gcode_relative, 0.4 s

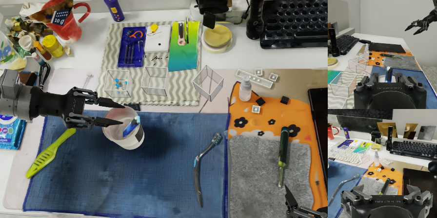R 297 -344 172, 78 23 -59, 28 -96 0, 102. L 434 46 135, -2 -94 -33, -99 -2 11, 38. Camera 148 -198 855, 38 18 -91, 7 -98 -17

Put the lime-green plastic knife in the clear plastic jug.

T2 G91 G1 X10.0 Y40.1 Z7.5 A18.2 B14.4 C13.5 S43.0
